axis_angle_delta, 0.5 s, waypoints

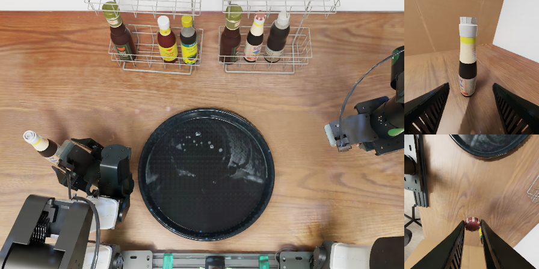R 254 -296 236, 1 1 -100, 96 27 1, 28. L 255 365 105, 48 85 -22, 87 -48 4, 75. Camera 28 30 896, 34 1 -94, 0 -100 0

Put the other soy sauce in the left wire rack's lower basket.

right gripper: 2.5
left position: -0.7 0.3 -0.5; rotation: 0.35 0.85 0.40 2.4; gripper: 7.6
